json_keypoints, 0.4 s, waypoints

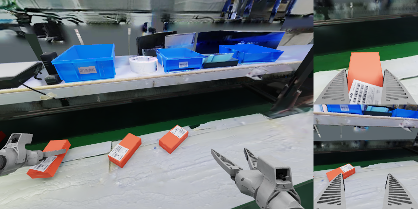R 348 -263 217, 93 0 -36, 1 -100 3, 119. L 446 561 77, 67 4 -74, 5 -100 -1, 105. Base. Camera 53 27 657, 81 -1 -58, -1 -100 0
{"right": {"points": [236.4, -263.5, 261.1, 347.4, -193.9, 215.4, 349.0, -332.9, 219.2]}, "left": {"points": [364.7, 556.3, 165.3, 448.8, 498.9, 76.4, 442.2, 623.2, 77.0]}, "base": [0.0, 0.0, 0.000]}

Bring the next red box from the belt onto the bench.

{"right": {"points": [236.3, -263.5, 261.1, 347.2, -193.9, 215.5, 348.9, -332.9, 219.3]}, "left": {"points": [345.4, 551.1, 137.9, 425.7, 510.0, 48.2, 425.1, 594.4, 48.7]}}
